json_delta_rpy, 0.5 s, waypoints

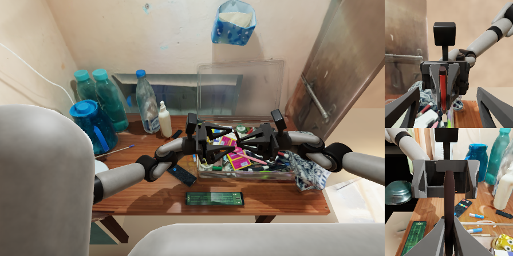R 426 -85 185, 1 100 -9, 100 -1 0, 9. L 420 -47 209, -2 -97 26, -100 2 0, 63. Base. Camera 65 61 619, 70 -1 -72, -1 -100 0

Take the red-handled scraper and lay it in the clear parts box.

{"right": {"position": {"x": 20.5, "y": -20.9, "z": 44.4}, "rotation": {"roll": -18.1, "pitch": 0.3, "yaw": 0.2}, "grip": 0.00}, "left": {"position": {"x": -10.3, "y": 21.9, "z": -22.0}, "rotation": {"roll": 27.6, "pitch": -6.7, "yaw": -10.3}, "grip": 0.71}}
